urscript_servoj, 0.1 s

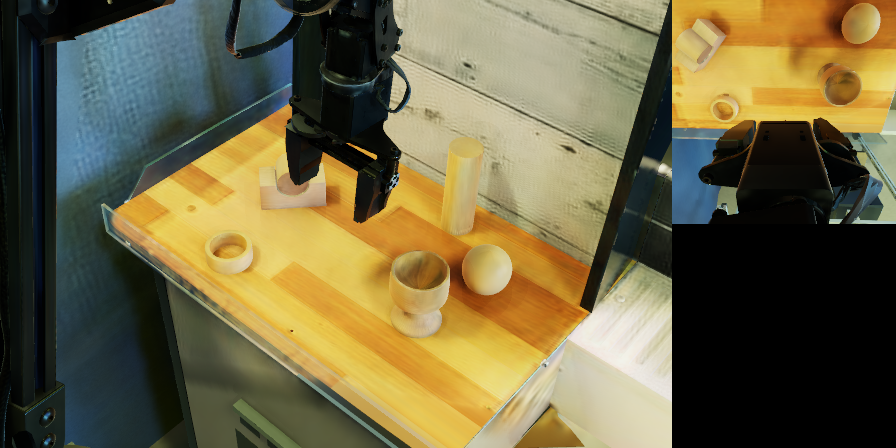R joints 17 17 13 5 63 12, 312 101 120, -8 2 -100, 4 -100 -3, 56. Camera -54 -248 547, 53 51 -68, 69 -72 0
servoj([0.2912, 0.3011, 0.2206, 0.0787, 1.0923, 0.2080])
rq_move(0)

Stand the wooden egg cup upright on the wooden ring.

servoj([0.1721, 0.3235, 0.2551, 0.0518, 0.9991, -0.0647])
